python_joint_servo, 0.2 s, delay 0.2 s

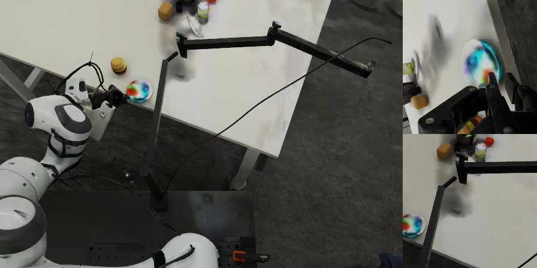R joints -6 -74 124 -105 10 151 4, 621 233 35, 49 -57 -66, -43 50 -75, 18. Camera 63 -28 1058, 38 -1 -92, -2 -100 0
arm.servo_j([-0.098, -1.285, 2.169, -1.826, 0.179, 2.636, 0.077])
arm.gripper.move(0.018)

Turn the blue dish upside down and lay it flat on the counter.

arm.servo_j([-0.147, -1.306, 2.187, -1.796, 0.179, 2.660, 0.070])
